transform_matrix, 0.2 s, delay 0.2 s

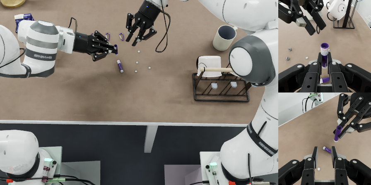R 447 5 158, -59 50 -63, 64 77 0, 29. L 423 76 132, 6 -91 -41, -100 -7 0, 12. Camera -146 -27 998, 40 0 -91, 2 -100 1
right matrix: -0.486 0.641 -0.594 0.447 0.404 0.768 0.497 0.005 0.775 0.001 -0.632 0.158; gripper: 0.029
left matrix: 0.026 -0.998 0.064 0.423 -0.411 -0.069 -0.909 0.076 0.911 -0.002 -0.412 0.132; gripper: 0.012

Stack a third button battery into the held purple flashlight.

right matrix: -0.522 0.600 -0.606 0.431 0.398 0.800 0.450 -0.046 0.755 -0.007 -0.656 0.105
left matrix: 0.024 -0.998 0.064 0.422 -0.411 -0.069 -0.909 0.076 0.911 -0.004 -0.412 0.132; gripper: 0.000
